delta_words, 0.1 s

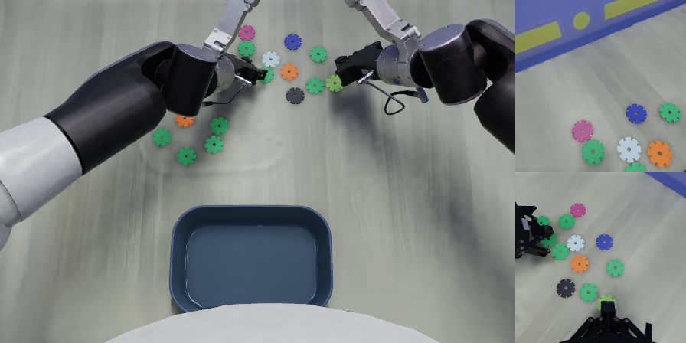R 143 777 434, -38 80 47, 78 0 63, 0. L -20 834 465, 29 78 55, 88 0 -48, 0. Camera 860, 0 95 30, 100 0 0

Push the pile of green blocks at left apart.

R right 1 up 27 near 19 tipnear 1 ccw 3 tipright 1 L left 3 down 8 near 3 tipaway 0
